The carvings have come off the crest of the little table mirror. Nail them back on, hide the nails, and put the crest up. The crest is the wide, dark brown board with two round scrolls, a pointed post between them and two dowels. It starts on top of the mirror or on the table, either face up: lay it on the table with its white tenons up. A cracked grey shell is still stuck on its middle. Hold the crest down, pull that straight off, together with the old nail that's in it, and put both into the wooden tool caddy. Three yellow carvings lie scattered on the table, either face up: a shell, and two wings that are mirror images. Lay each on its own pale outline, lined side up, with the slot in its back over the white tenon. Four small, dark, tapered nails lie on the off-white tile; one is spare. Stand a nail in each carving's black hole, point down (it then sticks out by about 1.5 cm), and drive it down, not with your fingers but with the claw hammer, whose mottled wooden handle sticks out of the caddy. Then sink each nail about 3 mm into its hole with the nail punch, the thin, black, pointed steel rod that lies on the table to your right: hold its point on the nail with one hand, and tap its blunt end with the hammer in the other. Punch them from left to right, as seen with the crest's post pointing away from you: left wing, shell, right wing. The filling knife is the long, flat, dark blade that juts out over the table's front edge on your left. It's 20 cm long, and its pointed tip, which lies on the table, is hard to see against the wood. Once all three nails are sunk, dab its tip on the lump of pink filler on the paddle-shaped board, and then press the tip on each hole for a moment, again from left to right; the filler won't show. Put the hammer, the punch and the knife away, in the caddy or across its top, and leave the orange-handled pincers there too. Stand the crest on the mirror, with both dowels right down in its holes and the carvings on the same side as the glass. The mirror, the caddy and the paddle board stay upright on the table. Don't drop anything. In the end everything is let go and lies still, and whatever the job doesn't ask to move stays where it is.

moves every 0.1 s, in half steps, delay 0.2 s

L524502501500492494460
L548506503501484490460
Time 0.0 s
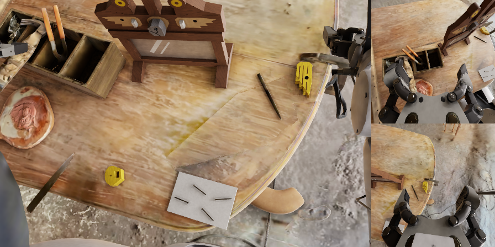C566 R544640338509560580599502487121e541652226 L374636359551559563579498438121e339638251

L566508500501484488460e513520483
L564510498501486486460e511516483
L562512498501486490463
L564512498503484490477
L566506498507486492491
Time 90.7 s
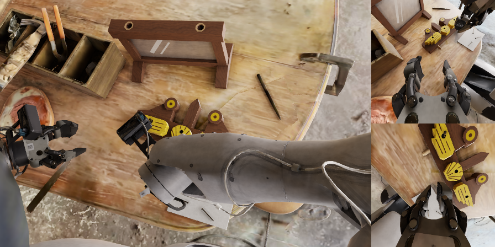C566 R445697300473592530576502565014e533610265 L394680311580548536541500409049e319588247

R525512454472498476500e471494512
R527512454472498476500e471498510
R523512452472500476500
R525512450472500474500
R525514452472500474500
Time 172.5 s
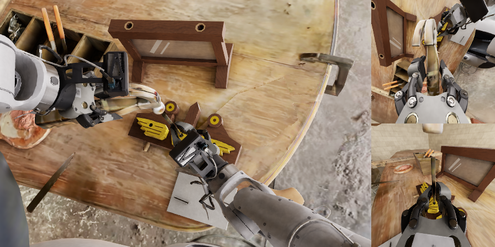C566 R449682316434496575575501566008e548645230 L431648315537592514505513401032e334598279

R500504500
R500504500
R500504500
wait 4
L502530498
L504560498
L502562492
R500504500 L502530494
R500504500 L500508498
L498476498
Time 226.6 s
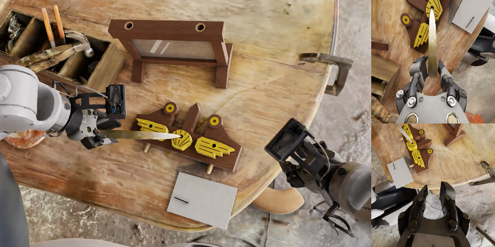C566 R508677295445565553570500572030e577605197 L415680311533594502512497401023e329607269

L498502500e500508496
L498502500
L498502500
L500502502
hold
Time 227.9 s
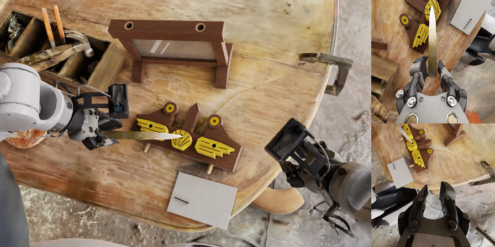C566 R508677295445565553570500572030e577605197 L418678310531595501515496401023e331610271

L561498476
L541496485498502498490
L531496488498500500490e520498525
L531498490e522494527
L533496488
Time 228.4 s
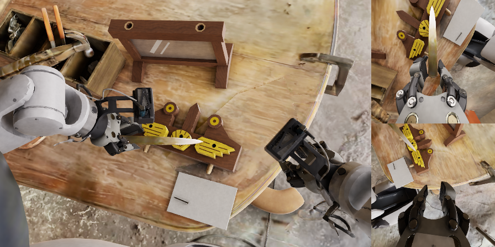C566 R508677295445565553570500572030e577605197 L430678306529596500516495401023e339617277

L527496490498502500490
L516498493
L508502498
L504508500e499480510
L504512500e499478510
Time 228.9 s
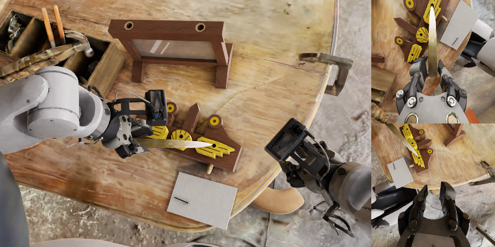C566 R508677295445565553570500572030e577605197 L435678304528596499515494401023e343617281

L498510502
L498506500
L498504500
L496504500
L496504498e496484504
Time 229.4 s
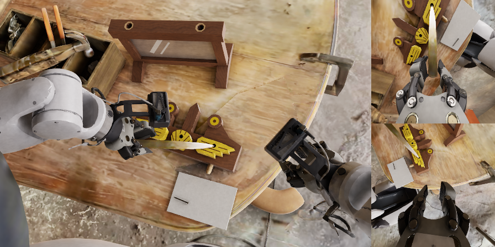C566 R508677295445565553570500572030e577605197 L436680304529596498515494401023e343615282

L496504498e496482506
L496502500
L496502500
L496502500
L496502500
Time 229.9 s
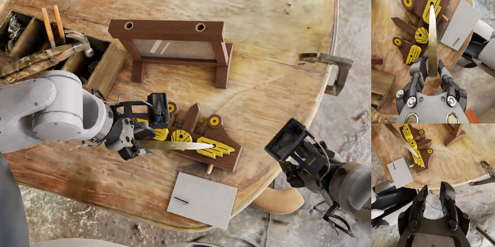C566 R508677295445565553570500572030e577605197 L435681304529596499515494401023e342613283

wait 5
L486470507500490498490
L475442516498482494490
L470438526499476490490
L468452528499472488490
L464460526497472488490
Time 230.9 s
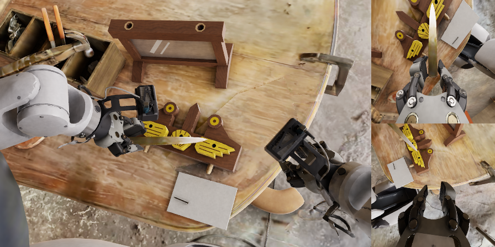C566 R508677295445565553570500572030e577605197 L430673306532595500526491404023e337608279

L463462524497472490490
L462464526499472490490
L462466526499474490490
L458470527500476492490
L460472529502476492490
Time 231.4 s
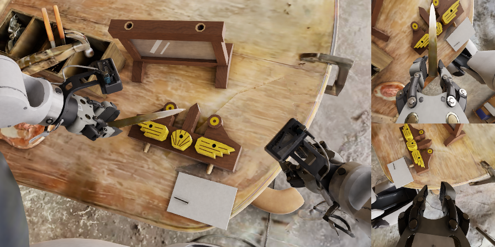C566 R508677295445565553570500572030e577605197 L420665313539592507548486414023e328599269

L458474529502476492490
L456476529502478492490
L454480531504480494490
L454484531504480494490
L454486531504482494490
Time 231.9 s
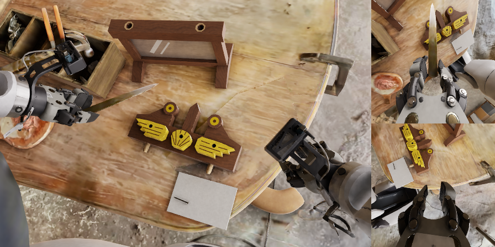C566 R508677295445565553570500572030e577605197 L409659320543589516564483425023e323590260

L452488531504482496490
L452490531504484496490
L454492529504484496490
L448494533504482496490
L442494536506482496490
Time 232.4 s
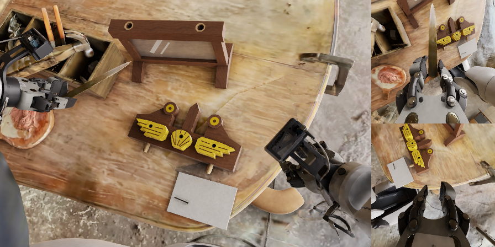C566 R508677295445565553570500572030e577605197 L396656328543586526574482435023e321584252

L438492540508480498490
L459496525504488498490
L467496522504490498490
L462496526504488498490
L446496535506484498490
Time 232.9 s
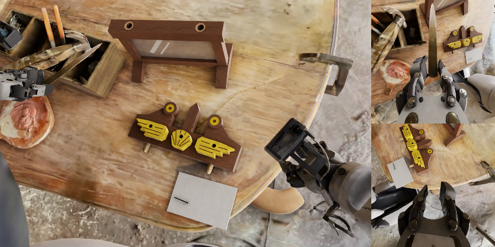C566 R508677295445565553570500572030e577605197 L384655335541584534581483444023e320580248

L442498538506484496490
L438500538506484498490
L461500524506490498490e502488500
L462500526506490498490e502488502
L450502533506488500490
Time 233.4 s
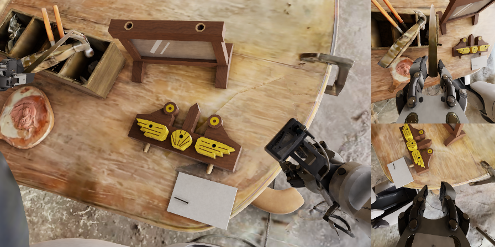C566 R508677295445565553570500572030e577605197 L371655343538582544587484454023e320579246

L438502540508486500490
L464502526506492498490
L464506526504492498490
L454506533506490500490
L440508540508486500490
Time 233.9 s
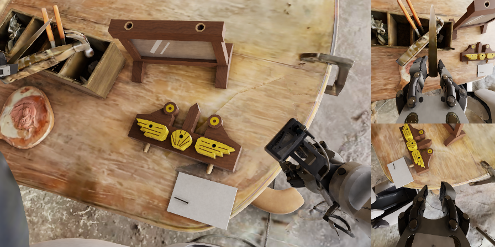C566 R508677295445565553570500572030e577605197 L358656351534579551591485462023e320578247

L466506526506492500490
L471506522504494500490
L466506528506494498490
L454510533506490500490
L456514531506490500490
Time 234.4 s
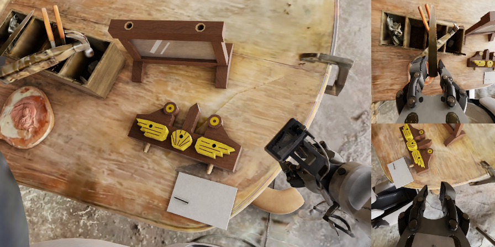C566 R508677295445565553570500572030e577605197 L347657358529576558594487469023e320580249

L460516531506492500490
L458518531506492500490
L460520531506492500490
L460522531506492500490
L462526528506492500490
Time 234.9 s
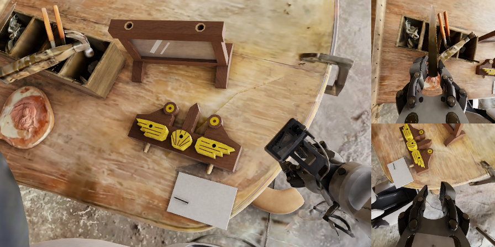C566 R508677295445565553570500572030e577605197 L334660365524573564597489477023e321584253

L462530528506492500490
L464534526506492500490
L466536526506492500490
L468536526506494500490
L468538526506494500490
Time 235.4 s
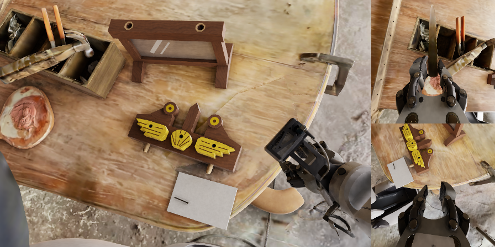C566 R508677295445565553570500572030e577605197 L323667372518570569598490484023e322590258

L467540524506494500490
L471542522506494500490
L481546517504496500490
L493544510
L498536506500498500490
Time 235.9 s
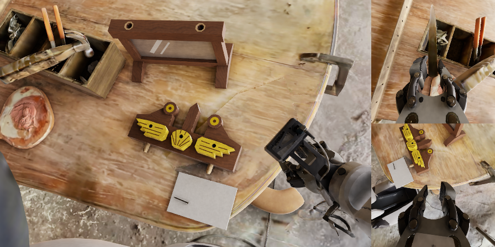C566 R508677295445565553570500572030e577605197 L313678378514566574599492489023e325599264

L500520506
L504516504
L506518504
L508520502
L508518502
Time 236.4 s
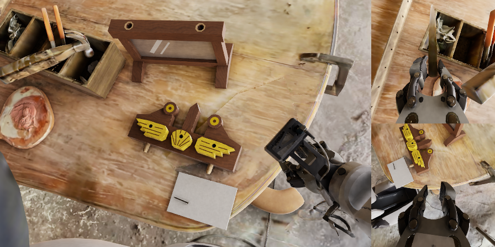C566 R508677295445565553570500572030e577605197 L312684379513566574599492490023e327604267

L506514502
L506514504
L508516504
L508512504
L508506502
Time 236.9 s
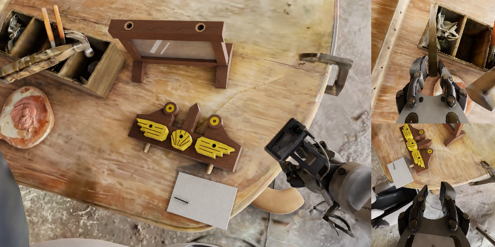C566 R508677295445565553570500572030e577605197 L312688379512566574599492490023e329606268

L506502502
L506502502
L506502502
L506502502
L506502502
L504500502
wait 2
